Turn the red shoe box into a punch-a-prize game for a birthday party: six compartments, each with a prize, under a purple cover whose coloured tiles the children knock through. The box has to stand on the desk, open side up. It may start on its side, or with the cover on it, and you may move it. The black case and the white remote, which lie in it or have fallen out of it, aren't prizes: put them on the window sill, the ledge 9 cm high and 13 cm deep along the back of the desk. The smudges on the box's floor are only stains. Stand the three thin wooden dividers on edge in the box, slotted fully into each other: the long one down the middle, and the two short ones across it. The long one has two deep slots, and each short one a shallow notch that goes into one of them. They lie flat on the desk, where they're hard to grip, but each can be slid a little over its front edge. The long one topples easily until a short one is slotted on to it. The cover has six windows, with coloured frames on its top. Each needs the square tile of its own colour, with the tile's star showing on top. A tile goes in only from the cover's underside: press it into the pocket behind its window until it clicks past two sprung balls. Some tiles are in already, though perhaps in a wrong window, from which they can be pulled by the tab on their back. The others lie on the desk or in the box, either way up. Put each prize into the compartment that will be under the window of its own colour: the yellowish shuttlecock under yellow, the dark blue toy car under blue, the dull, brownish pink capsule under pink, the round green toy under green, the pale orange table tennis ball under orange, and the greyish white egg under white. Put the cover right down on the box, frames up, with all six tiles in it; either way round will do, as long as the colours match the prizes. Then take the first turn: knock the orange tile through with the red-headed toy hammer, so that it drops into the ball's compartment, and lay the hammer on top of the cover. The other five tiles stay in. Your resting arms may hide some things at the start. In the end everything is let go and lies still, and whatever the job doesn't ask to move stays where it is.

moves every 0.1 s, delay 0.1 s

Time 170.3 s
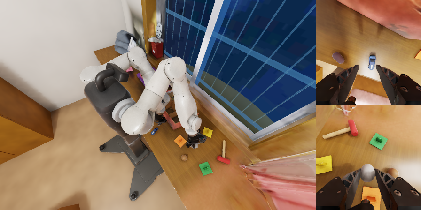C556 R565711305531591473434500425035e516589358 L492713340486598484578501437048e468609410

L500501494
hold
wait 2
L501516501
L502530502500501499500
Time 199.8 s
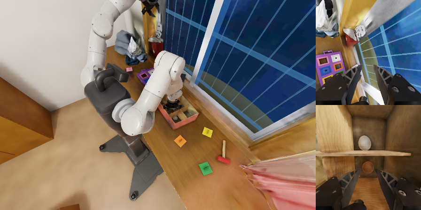C556 R527717384500600500413500451043e513581355 L499582508549572549576437517032e424571425

R500486499
R500484500
R500484500
R499484500
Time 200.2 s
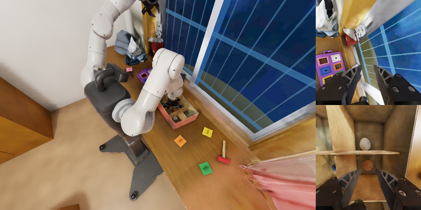C556 R527712384500600500413500451043e511577353 L499582508549572549576437517032e424571425

R499488500
R499488499
R499487499
R500485500
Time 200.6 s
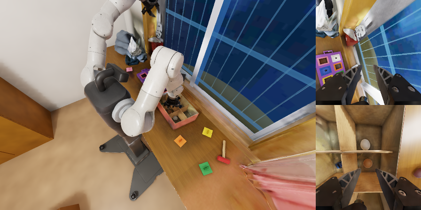C556 R527706384500600500413500451043e509573350 L499582508549572549576437517032e424571425

R500484500
R500484499
R499484500
R499485500
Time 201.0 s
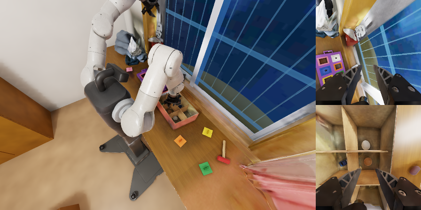C556 R527701384500600500413500451043e507569347 L499582508549572549576437517032e424571425

R499484500
R500490499
R500496499
hold
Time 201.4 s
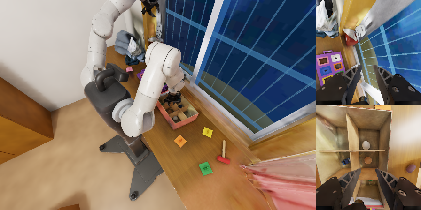C556 R527696384500600500413500451043e505566345 L499582508549572549576437517032e424571425

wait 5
R492498503502502500500e500497496
R472494507504508501500e503492486
R451486505503513502500e505488476
R439480496501513502500e506486470
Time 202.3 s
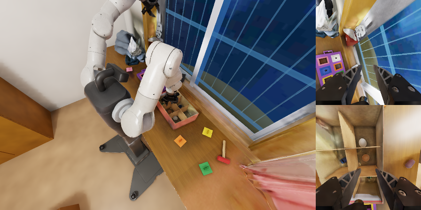C556 R517694385499600503408501462043e506564340 L499582508549572549576437517032e424571425

R443477487498509501500e505487470
R460483486497503500500e503492479
R483492494e501497491
R496498499
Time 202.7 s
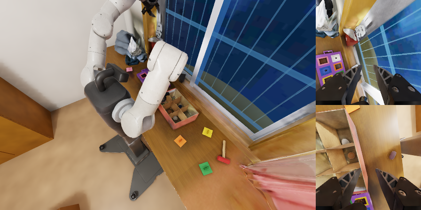C556 R502687381499600501405499469043e508561332 L499582508549572549576437517032e424571425

hold
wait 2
R499502501500501500500e501501501
R497506503500503500500e502504507
R493513505498505500500e504509516
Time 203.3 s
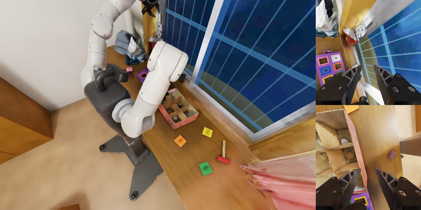C556 R501688381499600501404500471043e508562334 L499582508549572549576437517032e424571425

R488520507497507499500e505514524
R483525505495508499500e505519530
R478529501493509499500e505524533
R473530497492509499500e505528534
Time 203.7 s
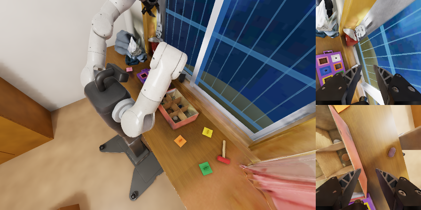C556 R496697383502600494401501484043e510568343 L499582508549572549576437517032e424571425

R468530491490509499500e503531534
R464529485487508500500e501533534
R461526480486507500500e500534531
R461521478486505500500e499533527
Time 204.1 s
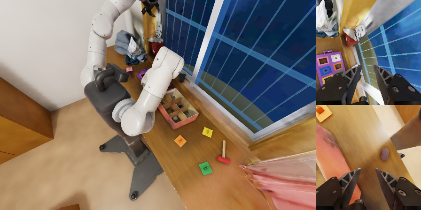C556 R483708377502597477400501496043e510580356 L499582508549572549576437517032e424571425

R462515477487504501500e497530522
R467510479489503501500e497526518
R474506483491502501500e497520513
R483504490494501501500e498513508
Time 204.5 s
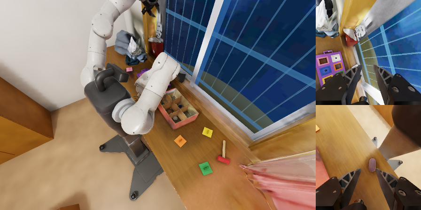C556 R471712369500593462400501501043e510589363 L499582508549572549576437517032e424571425

R493502497e499506503
hold
hold
hold
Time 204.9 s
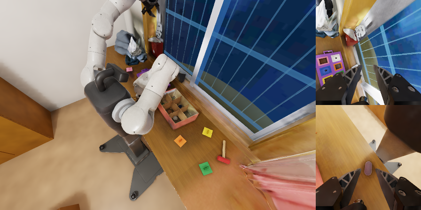C556 R468713367500591459400500501043e509593365 L499582508549572549576437517032e424571425

hold
R500506498500501500508
R500512497500502500507
R500515496500503500505
R500515496500504500500e511517501
R501515496500504500500e513519500
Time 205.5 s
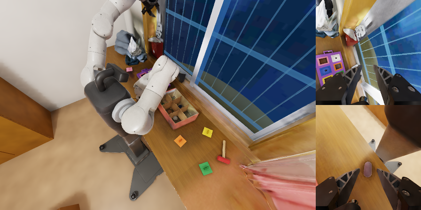C556 R468717366499591459400500504050e510596366 L499582508549572549576437517032e424571425

R500510497
R500510499
R501513500
R500516499
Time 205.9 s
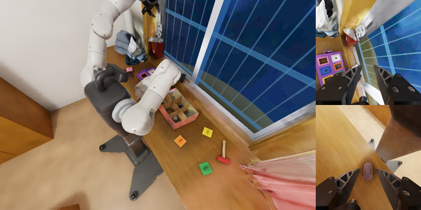C556 R468722365497591459400500507050e513602366 L499582508549572549576437517032e424571425

R500516499e507520501
R500516500e509521500
R499511500
R500505500500501500460
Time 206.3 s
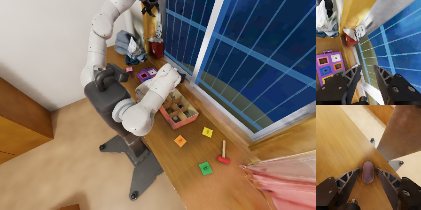C556 R468728365497591459400500507050e514607367 L499582508549572549576437517032e424571425

R501501500500501500460
R501500500500500500462
R501500500500500500473
R501500500500500500473
